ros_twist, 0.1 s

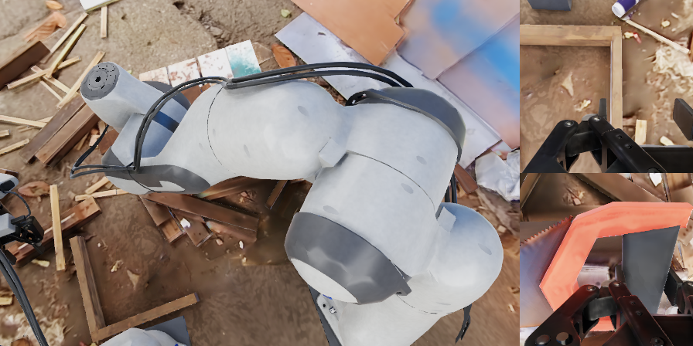R 445 68 367, 1 -9 -100, 6 99 -9, 40. L 329 477 287, -54 -3 -84, -6 100 0, 65. Camera 68 -37 1187, 30 -10 -95, -31 -95 0

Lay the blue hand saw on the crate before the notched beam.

right_twist: {linear: {x: 0.000, y: 0.000, z: 0.000}, angular: {x: 0.00, y: 0.00, z: 0.00}}
right_gripper: {position: 0.001}
left_twist: {linear: {x: 0.000, y: 0.000, z: 0.000}, angular: {x: 0.00, y: 0.00, z: 0.00}}
left_gripper: {position: 0.066}
